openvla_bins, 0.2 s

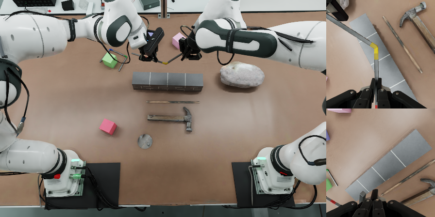R 97 -240 921, -32 35 88, 70 72 -3, 0. L -40 -241 949, 36 40 84, -54 83 -17, 7. Camera 1037, -1 -35 -94

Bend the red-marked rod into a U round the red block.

121 128 131 127 128 128 0 128 128 128 134 137 145 0
